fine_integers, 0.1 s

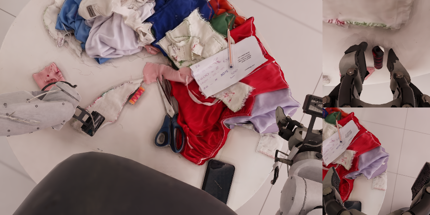R 456 -244 290, 79 12 -59, 17 -99 2, 121. L 243 357 13, 4 25 -97, -99 15 0, 30. Camera 192 -1 1118, 16 8 -98, 42 -91 0
45609,-24384,28957,-27421,-2449,-13863,12060,24267,35680,1289,-19151,22274,2447,2985

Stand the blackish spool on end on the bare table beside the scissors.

45609,-24384,28957,-27421,-2449,-13863,11750,24264,35669,1286,-19168,22266,2443,2671
